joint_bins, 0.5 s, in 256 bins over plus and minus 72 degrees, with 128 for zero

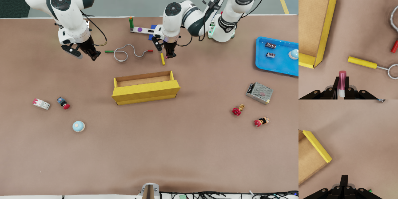R joints 20 -22 14 -145 7 124 58, 340 -281 243, 0 0 -100, -47 -88 0, 1. L joints -108 3 48 -142 -1 143 7, 242 131 117, -2 3 -100, -91 -41 0, 13. Camera 875 20 1044, -35 -1 -94, 0 100 -1

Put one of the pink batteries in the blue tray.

128 128 128 128 128 128 128 0 144 129 141 129 126 127 130 0
